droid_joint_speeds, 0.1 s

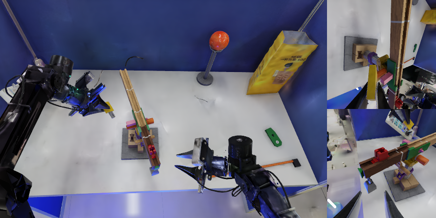R joints 13 55 35 -17 -57 -35, 223 -107 203, 24 91 -34, 97 -25 0, 30. L joints -10 109 110 -70 38 -30, 406 126 226, 14 -66 -74, 18 -72 67, 8. Camera -2 9 853, 54 -10 -84, -6 -99 8

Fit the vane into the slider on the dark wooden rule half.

[0.00, 0.00, 0.00, 0.00, 0.00, 0.00, 0.65, -0.04, -0.54, -0.39, 0.14, 0.12, 0.97, 1.00]
